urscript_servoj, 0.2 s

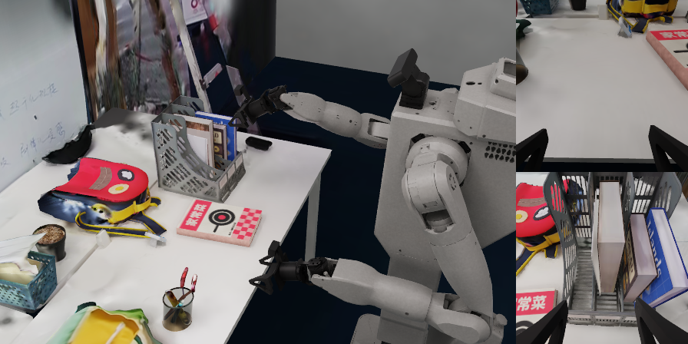R joints -36 -36 27 103 -79 -53 -49, 737 -228 316, 83 5 -56, 5 -100 -1, 59. L joints -30 4 3 -125 5 25 0, 453 249 82, 94 1 -34, 1 -100 0, 89. Torso joints -345. Base. Camera -38 1471 1360, 31 -77 -56, -93 -37 0
servoj([-0.6343, -0.6319, 0.4724, 1.7969, -1.3800, -0.9306, -0.8554]) # right
rq_move(88) # right
servoj([-0.5258, 0.0621, 0.0497, -2.1835, 0.0819, 0.4388, -0.0060]) # left
rq_move(3) # left
set_torso([-0.345])
set_base([0.000, 0.000, 0.0000])

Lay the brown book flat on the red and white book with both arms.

servoj([-0.7397, -0.6473, 0.5535, 1.7071, -1.4191, -0.9121, -0.8388]) # right
rq_move(90) # right
set_base([0.000, 0.000, 0.0002])
